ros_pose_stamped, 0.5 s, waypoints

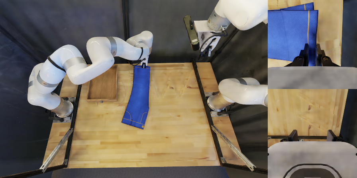R 161 -290 367, 0 0 -100, 100 0 0, 65. L 303 -38 79, 1 -1 -100, 99 -16 1, 12. Camera -281 56 890, 43 -1 -90, -4 -100 -1
right_pose: {position: {x: 0.1608, y: -0.2899, z: 0.3672}, orientation: {x: 0.706, y: 0.709, z: 0.000, w: 0.001}}
right_gripper: {position: 0.0653}
left_pose: {position: {x: 0.3028, y: -0.0383, z: 0.0792}, orientation: {x: 0.762, y: 0.648, z: 0.002, w: 0.007}}
left_gripper: {position: 0.0117}

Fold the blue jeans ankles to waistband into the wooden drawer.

right_pose: {position: {x: 0.1608, y: -0.2898, z: 0.3671}, orientation: {x: 0.705, y: 0.709, z: 0.001, w: 0.000}}
right_gripper: {position: 0.0662}
left_pose: {position: {x: 0.2926, y: -0.0183, z: 0.1985}, orientation: {x: 0.747, y: 0.661, z: 0.022, w: 0.064}}
left_gripper: {position: 0.0000}
